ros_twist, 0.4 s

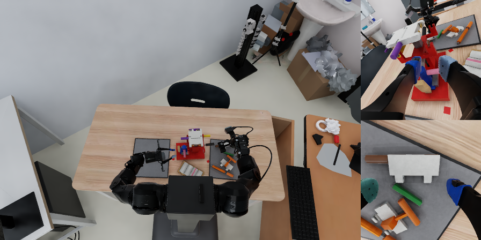R 361 -244 57, 26 8 -96, 32 -95 0, 91. L 271 80 158, 24 -96 -12, -90 -18 -40, 24. Camera -111 17 1246, 47 2 -88, 2 -100 -2

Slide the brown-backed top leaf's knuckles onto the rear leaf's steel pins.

right_twist: {linear: {x: 0.014, y: 0.006, z: -0.059}, angular: {x: -0.01, y: -0.02, z: 0.00}}
right_gripper: {position: 0.092}
left_twist: {linear: {x: 0.000, y: 0.000, z: 0.000}, angular: {x: 0.00, y: 0.00, z: 0.00}}
left_gripper: {position: 0.024}
